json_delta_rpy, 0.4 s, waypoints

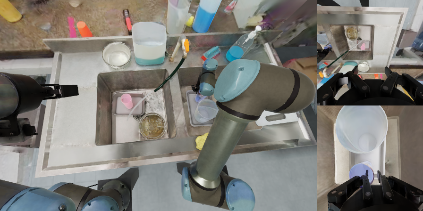R 573 -331 154, -9 -10 -99, 3 99 -10, 32. L 379 303 712, 46 1 -89, 2 100 2, 88. Camera 188 57 1087, 31 -8 -95, -10 -99 5

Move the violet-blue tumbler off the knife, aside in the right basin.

{"right": {"position": {"x": -0.2, "y": -0.8, "z": -12.0}, "rotation": {"roll": 0.0, "pitch": 0.0, "yaw": -0.3}, "grip": 0.00}}
